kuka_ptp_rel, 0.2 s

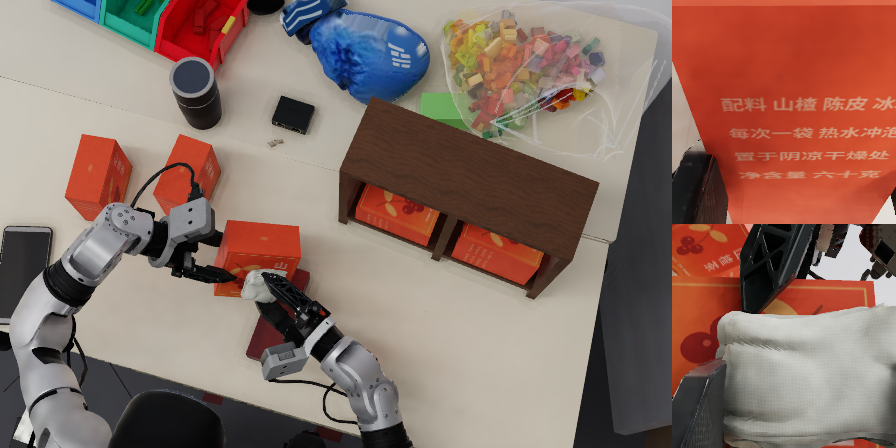R joints -24 -38 16 -15 -15 -25 26, 281 -3 166, 41 91 1, 33 -16 93, 57. L joints -61 51 -22 1 -42 66 -62, 311 62 141, 14 -81 -57, -89 -36 29, 49. Camera 42 -174 1392, 28 8 -96, 30 -95 0

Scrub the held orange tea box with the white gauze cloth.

R: PTP_REL {A1 -0.27, A2 0.13, A3 0.07, A4 0.58, A5 -0.23, A6 -0.70, A7 -0.13}
R: GRIP(16.7)
L: PTP_REL {A1 -0.23, A2 -0.04, A3 -0.43, A4 0.46, A5 0.12, A6 -0.25, A7 -0.36}
L: GRIP(6.4)
